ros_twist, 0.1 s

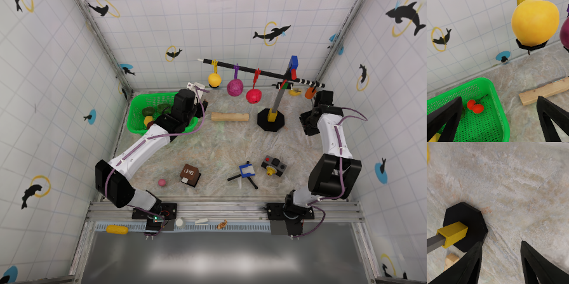R 347 -392 167, 41 -11 -91, -89 -29 -36, 37. L 405 102 307, 90 -17 -39, -28 -93 -25, 72. Camera -177 1 945, 50 4 -87, 1 -100 -4

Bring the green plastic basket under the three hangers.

right_twist: {linear: {x: 0.000, y: 0.000, z: 0.000}, angular: {x: 0.00, y: 0.00, z: 0.00}}
right_gripper: {position: 0.036}
left_twist: {linear: {x: -0.026, y: 0.119, z: -0.088}, angular: {x: 0.55, y: 0.25, z: -0.36}}
left_gripper: {position: 0.073}
